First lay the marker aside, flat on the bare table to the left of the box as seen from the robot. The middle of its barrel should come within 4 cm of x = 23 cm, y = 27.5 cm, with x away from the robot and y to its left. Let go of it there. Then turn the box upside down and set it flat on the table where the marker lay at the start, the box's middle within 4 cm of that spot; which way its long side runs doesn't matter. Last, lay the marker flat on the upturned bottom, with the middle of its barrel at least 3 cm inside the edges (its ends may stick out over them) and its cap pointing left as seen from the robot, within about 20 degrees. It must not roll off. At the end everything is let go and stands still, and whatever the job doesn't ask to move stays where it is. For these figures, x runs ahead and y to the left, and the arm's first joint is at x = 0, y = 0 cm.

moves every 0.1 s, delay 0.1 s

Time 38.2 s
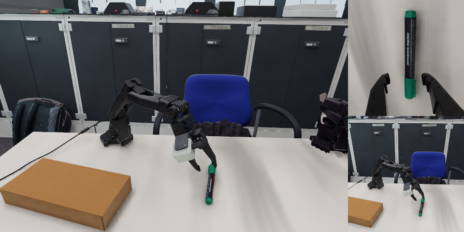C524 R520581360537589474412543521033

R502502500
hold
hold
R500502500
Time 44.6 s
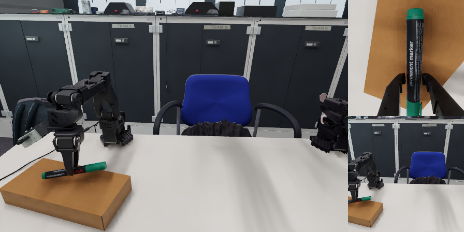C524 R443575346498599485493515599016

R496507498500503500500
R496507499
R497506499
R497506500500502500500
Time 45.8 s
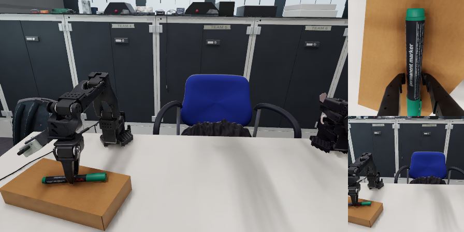C524 R443580346498599487494513599016

R497501500
R498500500
hold
hold
hold
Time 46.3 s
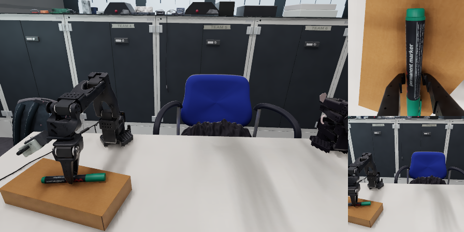C524 R442580346498599487495513599016

hold
R499500500500501500514
R500500500500501500511
R501499499499500500507
R502498499
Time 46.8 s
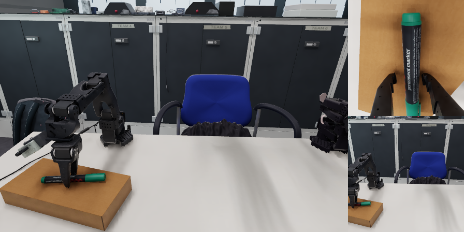C524 R441581347498599488497512599026

R502498499
hold
R501491502
R500483505498500500500
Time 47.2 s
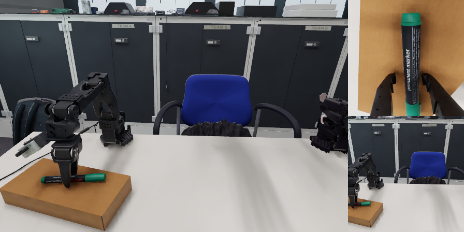C524 R441580347498599488497512599026

R501471505494500501500
R501462505492500501500
R500465503492500501500
R501471502493500501500
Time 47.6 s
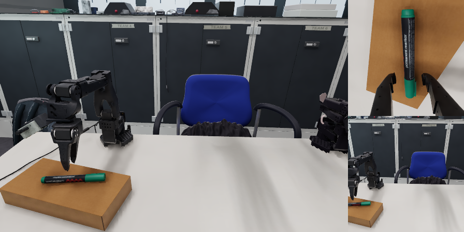C524 R442570349497598482497518598026

R501484501497499501500
R500494500
hold
hold
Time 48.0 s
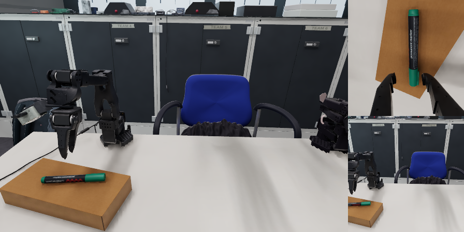C524 R442564349496597477497523597026

hold
hold
hold
hold
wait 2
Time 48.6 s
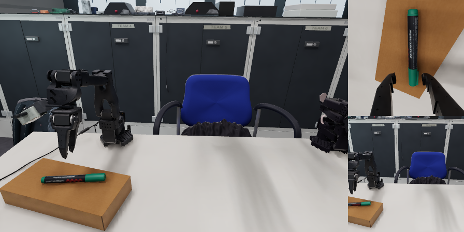C524 R442564349497597478497522597026

hold
hold
hold
hold
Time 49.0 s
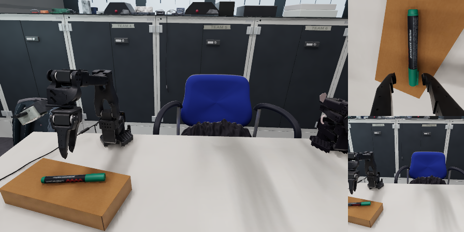C524 R442564349497597478497522597026

hold
hold
hold
hold
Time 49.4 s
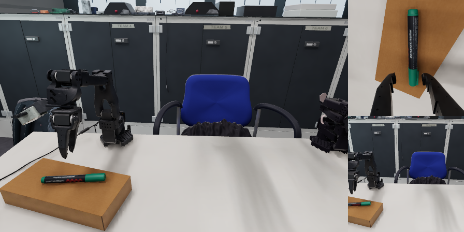C524 R442564349497597478497522597026

done
